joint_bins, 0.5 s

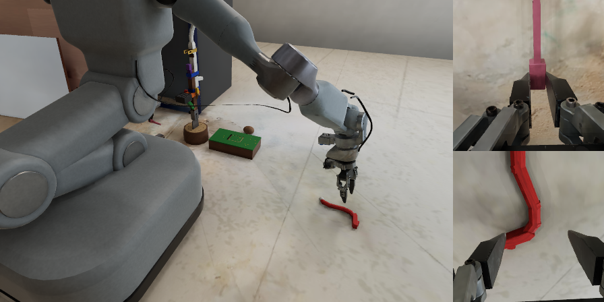R joints -78 31 27 54 -37 5 -54, 169 -760 76, -8 -26 -96, 95 -31 1, 63. L joints -22 -63 129 -76 -51 14 16, 410 303 54, 2 5 -100, -99 12 -2, 14. Camera -670 -640 755, 76 33 -56, 40 -92 0

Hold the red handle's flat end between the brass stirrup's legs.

128 128 128 128 128 128 128 157 129 131 127 124 124 132 122 0
